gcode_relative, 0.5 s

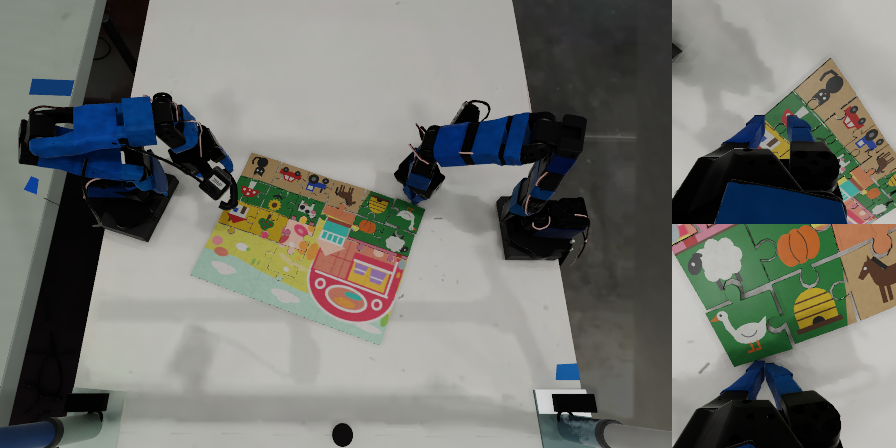R 54 -123 13, 0 0 -100, 62 78 0, 0. L 48 181 57, 7 -19 -98, 56 -81 20, 17. Camera -262 -18 636, 37 2 -93, 8 -100 1

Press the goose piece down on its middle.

T1 G91 G1 X-6.9 Y5.2 Z0.1 A0.3 B-0.1 C2.2 S0.0
T2 G91 G1 X0.0 Y0.0 Z0.0 A0.0 B0.0 C0.0 S17.3
